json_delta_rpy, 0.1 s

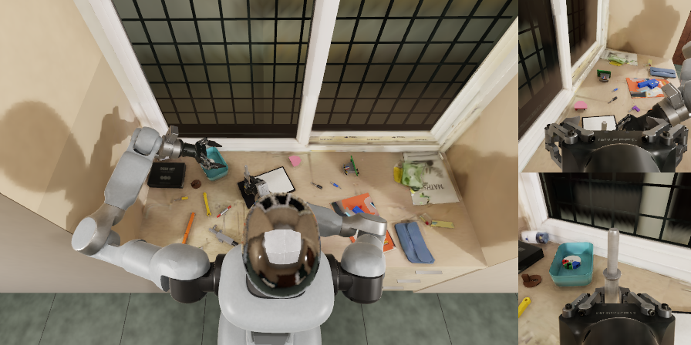R 512 106 134, 77 39 -50, 45 -89 0, 20. L 490 185 344, 15 -85 -51, -97 -22 8, 102. Camera -151 26 1309, 50 2 -86, 0 -100 -2

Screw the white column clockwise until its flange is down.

{"right": {"position": {"x": 0.2, "y": -0.7, "z": -0.2}, "rotation": {"roll": 0.0, "pitch": 0.0, "yaw": -3.8}, "grip": 0.15}}
